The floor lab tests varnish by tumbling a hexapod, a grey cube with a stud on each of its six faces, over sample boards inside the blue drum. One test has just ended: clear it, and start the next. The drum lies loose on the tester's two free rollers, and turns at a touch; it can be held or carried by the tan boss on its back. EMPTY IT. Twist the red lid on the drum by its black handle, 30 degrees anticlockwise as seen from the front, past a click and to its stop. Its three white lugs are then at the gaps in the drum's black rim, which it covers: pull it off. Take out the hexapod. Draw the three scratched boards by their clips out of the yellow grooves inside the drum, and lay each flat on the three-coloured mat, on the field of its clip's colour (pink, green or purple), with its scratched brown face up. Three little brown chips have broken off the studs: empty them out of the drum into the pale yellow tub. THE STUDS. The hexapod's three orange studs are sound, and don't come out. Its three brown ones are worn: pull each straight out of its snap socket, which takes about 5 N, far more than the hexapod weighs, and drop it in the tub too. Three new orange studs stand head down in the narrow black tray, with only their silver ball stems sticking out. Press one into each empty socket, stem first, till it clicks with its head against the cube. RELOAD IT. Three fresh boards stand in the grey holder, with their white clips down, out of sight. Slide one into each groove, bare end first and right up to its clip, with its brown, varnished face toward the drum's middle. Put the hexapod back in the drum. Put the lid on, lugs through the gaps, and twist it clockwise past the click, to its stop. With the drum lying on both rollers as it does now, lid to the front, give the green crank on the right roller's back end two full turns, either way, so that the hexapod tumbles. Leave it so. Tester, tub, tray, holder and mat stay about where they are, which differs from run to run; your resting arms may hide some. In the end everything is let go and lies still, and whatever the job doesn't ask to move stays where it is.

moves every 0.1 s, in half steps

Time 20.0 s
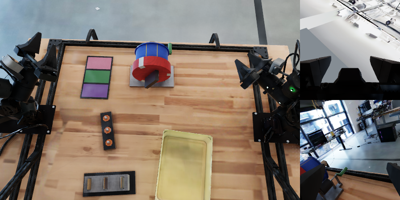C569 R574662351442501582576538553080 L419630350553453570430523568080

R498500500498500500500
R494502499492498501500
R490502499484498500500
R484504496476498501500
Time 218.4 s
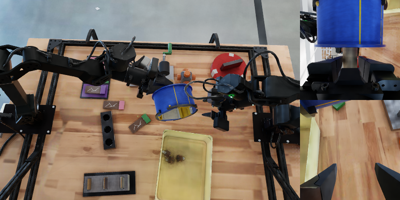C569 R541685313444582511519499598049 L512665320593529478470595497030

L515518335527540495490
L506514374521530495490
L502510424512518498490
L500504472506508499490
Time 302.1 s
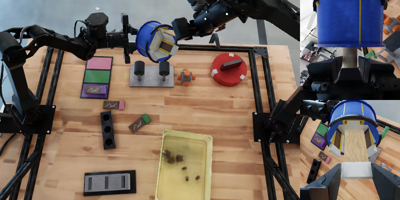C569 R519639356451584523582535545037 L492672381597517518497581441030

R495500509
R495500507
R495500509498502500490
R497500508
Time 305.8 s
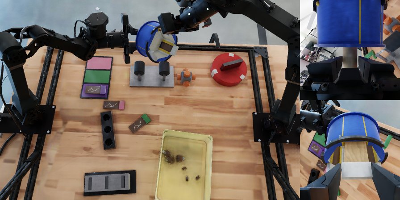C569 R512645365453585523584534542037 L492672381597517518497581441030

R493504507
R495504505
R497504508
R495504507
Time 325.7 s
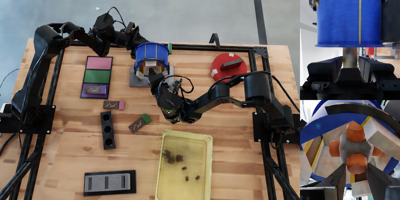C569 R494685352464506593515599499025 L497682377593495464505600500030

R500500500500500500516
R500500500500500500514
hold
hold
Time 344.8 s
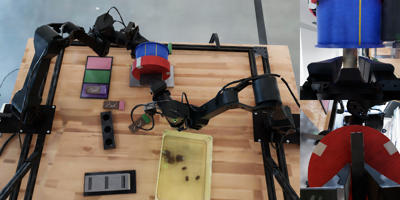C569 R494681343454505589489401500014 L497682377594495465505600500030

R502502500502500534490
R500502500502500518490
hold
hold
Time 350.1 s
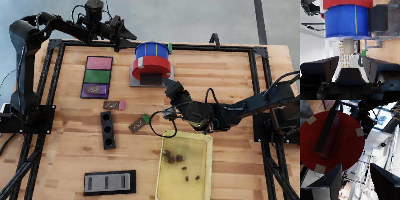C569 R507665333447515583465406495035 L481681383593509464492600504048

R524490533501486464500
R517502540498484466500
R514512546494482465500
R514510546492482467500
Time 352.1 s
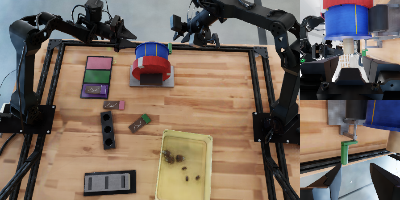C569 R521680384447585504415447498035 L481681383593509464492600505048

R491520541479492505500
R495510524489496505500
R496508518492498503500
R494510519490496503500
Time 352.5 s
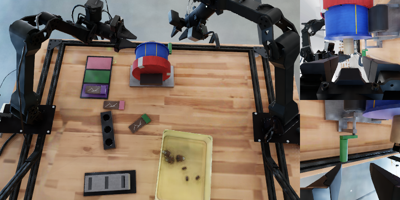C569 R520682389445583494416445500035 L481681383593509464492600505048

R495512522490496503500
R498510516492498501500
R498506514494500501500
R498504512494498501500
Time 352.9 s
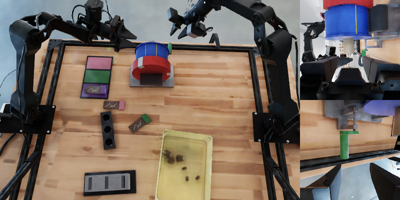C569 R519684392444582489417444503035 L481681383593509464492600505048

R499504510494498501500
R499504510
R497504508496500503500
R497506508494498501500
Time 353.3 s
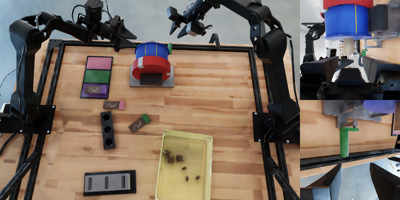C569 R519685394444581486418443503035 L481681383593509464492600505048

R497502506
hold
hold
hold
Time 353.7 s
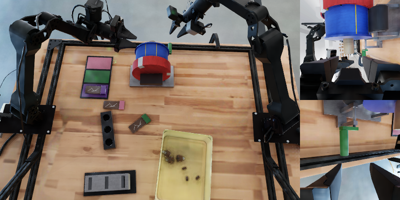C569 R519686394444581484417444504035 L481681383593509464492600505048

hold
L500500500504498502500
L500500500507490507500
L498504500515482512500
L492514497520476519500
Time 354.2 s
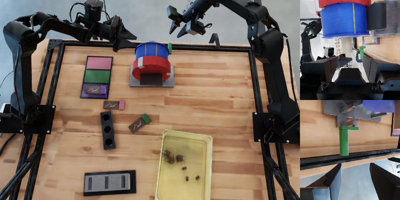C569 R519686394444581484417444504035 L480682383595517473485598510048

L481524490527474528500
L466536482532476536500
L449546473535482543500
L436552466534488547500
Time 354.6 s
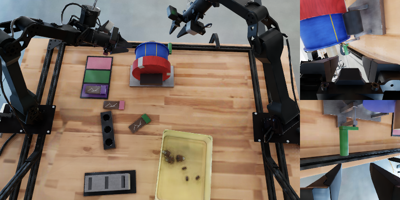C569 R519686394444581484417444504035 L473689379589545493458587527048

L426552462532494548500
L428546463526500546500
L440534468520504537500
L460520479513504522500
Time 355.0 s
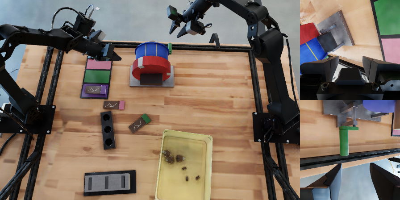C569 R519686394444581484417444504035 L460697372573569502437566541048

L481508492507502509500
L496502498
hold
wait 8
L503502490504504502500
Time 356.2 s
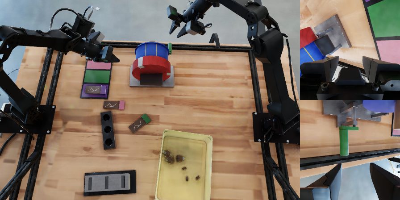C569 R519686394444581484417444504035 L458697371571570503435563543048

L517508460513520510500
L528516423528542520500
L532522391541562525500
L528522373549576526500
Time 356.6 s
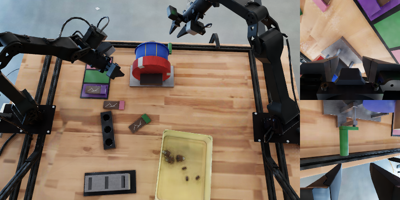C569 R519686394444581484417444504035 L464700355561579497447543573048

L517520367553584527500
L502518371553584525500
L492512390550578520500
L488508416540562515500
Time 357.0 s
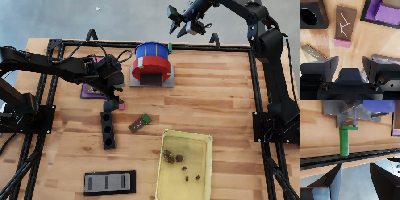C569 R519686394444581484417444504035 L465703331545589497494506600048

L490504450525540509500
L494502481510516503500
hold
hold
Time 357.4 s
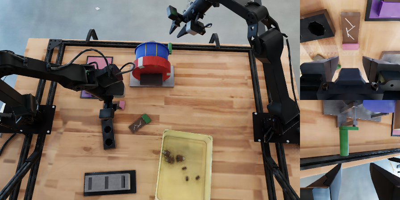C569 R519686394444581484417444504035 L464703327543590498506499600048

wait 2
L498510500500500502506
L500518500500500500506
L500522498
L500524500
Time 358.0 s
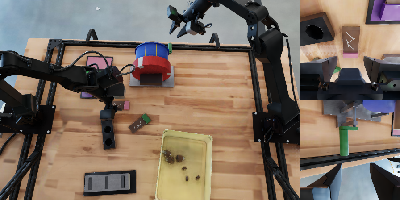C569 R519686394444581484417444504035 L464706327543590498506499600053

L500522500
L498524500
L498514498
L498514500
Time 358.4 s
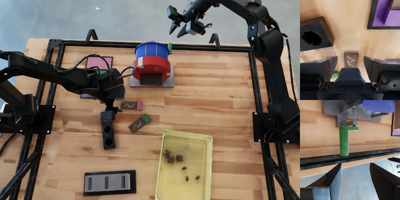C569 R519686394444581484417444504035 L464710327543590498506499600053

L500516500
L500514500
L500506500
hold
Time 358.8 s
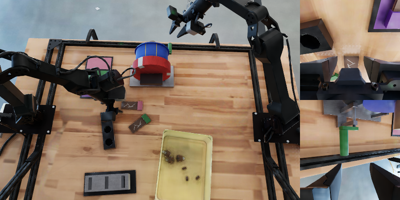C569 R519686394444581484417444504035 L464712327543590498506499600053

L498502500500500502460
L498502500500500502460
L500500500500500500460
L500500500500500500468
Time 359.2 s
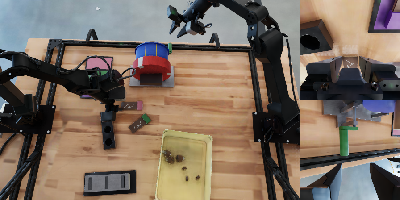C569 R519686394444581484417444504035 L464712327542591498506499600033

L500502500500500500468
L500502500500500500468
L498492500
L500480500
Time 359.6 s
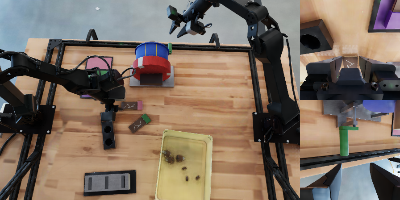C569 R519686394444581484417444504035 L464711327542591498506499600033

L502474500
L502474500
L500474500
L500474500
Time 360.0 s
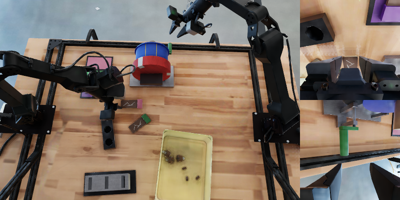C569 R519686394444581484417444504035 L464706327542591498506499600033

L500484500
L500494500
hold
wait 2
L497502510
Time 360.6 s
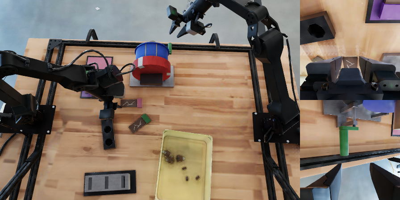C569 R519686394444581484417444504035 L464705327542591498506499600033

L484502532499500504490
L468502562499502508490
L451502585499504508490
L438500595495504507490
